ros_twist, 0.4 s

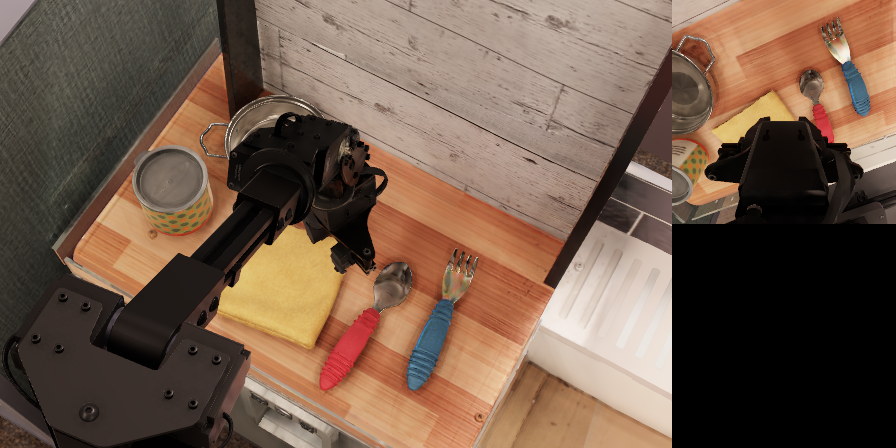R 301 28 70, 0 -8 -100, -36 -93 8, 26. Camera 26 -142 835, 35 21 -91, 53 -85 0

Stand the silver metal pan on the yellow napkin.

twist: {linear: {x: 0.082, y: 0.143, z: -0.004}, angular: {x: 0.17, y: -0.12, z: -0.95}}
gripper: {position: 0.026}
